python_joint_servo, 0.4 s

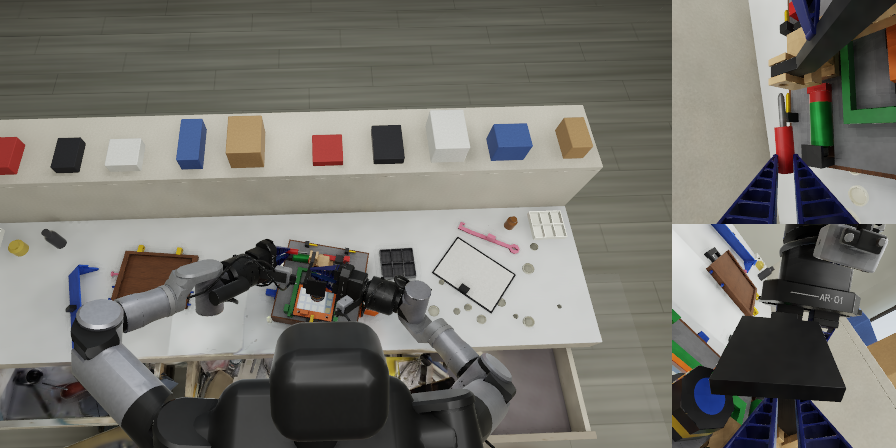R joints -24 -34 37 -77 -142 39 98, 409 12 148, 32 94 -7, 52 -11 85, 15. L joints -65 64 -87 -99 17 8 94, 476 84 133, 49 -63 -60, -69 14 -71, 14. Camera -1 -26 1341, 42 -2 -91, -4 -100 1
right.servo_j([-0.422, -0.586, 0.647, -1.350, -2.471, 0.687, 1.712])
right.gripper.move(0.015)
left.servo_j([-1.135, 1.124, -1.511, -1.734, 0.290, 0.141, 1.635])
left.gripper.move(0.014)

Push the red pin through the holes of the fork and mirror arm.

right.servo_j([-0.421, -0.583, 0.646, -1.346, -2.472, 0.691, 1.710])
right.gripper.move(0.012)
left.servo_j([-1.143, 1.124, -1.519, -1.734, 0.292, 0.136, 1.636])
left.gripper.move(0.010)
